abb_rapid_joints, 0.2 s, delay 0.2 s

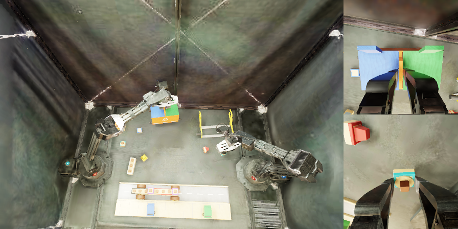R joints -43 -21 55 12 54 18, 111 -292 63, -9 13 -99, 39 -91 -15, 30. L joints 37 33 -34 10 87 -63, 342 68 163, 19 5 -98, 17 -99 -2, 7. Camera -224 7 1240, 44 1 -90, 3 -100 0
T_ROB_R: MoveAbsJ [-42.6,-20.8,54.7,11.6,53.9,17.9], vmax, fine, tool0;
T_ROB_R: g_MoveTo 30.4;
T_ROB_L: MoveAbsJ [36.7,32.5,-34.2,9.9,86.7,-63.2], vmax, fine, tool0;
T_ROB_L: g_MoveTo 6.8;

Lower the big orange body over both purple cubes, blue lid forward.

T_ROB_R: MoveAbsJ [-31.8,-29.7,61.5,12.3,46.7,21.4], vmax, fine, tool0;
T_ROB_R: g_MoveTo 0.0;
T_ROB_L: MoveAbsJ [29.2,23.8,-24.4,10.9,86.8,-68.8], vmax, fine, tool0;
T_ROB_L: g_MoveTo 0.0;
